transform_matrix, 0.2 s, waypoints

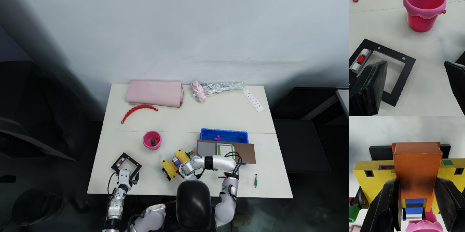R 210 22 139, 13 9 -99, -59 81 -1, 36. L 186 293 172, 81 -12 -57, -15 -99 0, 64. Camera 15 51 1146, 47 3 -88, 4 -100 -1
right matrix: -0.796 -0.591 0.129 0.210 -0.584 0.807 0.088 0.022 -0.157 -0.006 -0.988 0.139; gripper: 0.036
left matrix: 0.566 -0.153 0.810 0.186 -0.089 -0.988 -0.125 0.293 0.819 -0.001 -0.573 0.172; gripper: 0.064

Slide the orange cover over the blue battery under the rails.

right matrix: -0.784 -0.605 0.136 0.221 -0.597 0.796 0.098 0.030 -0.168 -0.004 -0.986 0.140; gripper: 0.000
left matrix: 0.570 -0.152 0.807 0.186 -0.082 -0.988 -0.128 0.293 0.818 0.007 -0.576 0.171
